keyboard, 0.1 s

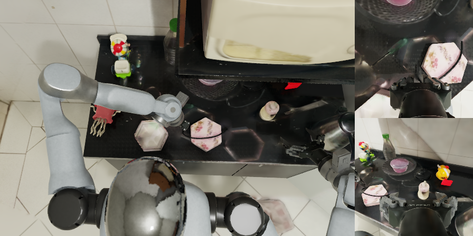R 432 973 293, -27 59 76, 94 0 33, 102. L 38 1177 381, 23 97 9, 80 -14 -59, 22. Camera 1217, 1 94 34, 100 -1 0

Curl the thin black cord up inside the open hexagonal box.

L> f2 x1
